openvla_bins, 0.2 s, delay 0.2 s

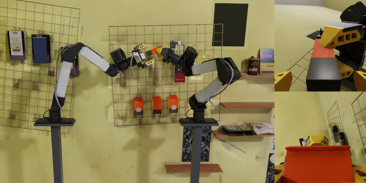R 120 -234 1493, -91 -41 0, -2 5 100, 55. L 69 -220 1484, 90 -42 6, 43 91 -1, 78. Camera 667, 1 -98 -21

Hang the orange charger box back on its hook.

133 126 129 127 129 128 123 105 139 125 127 128 128 255
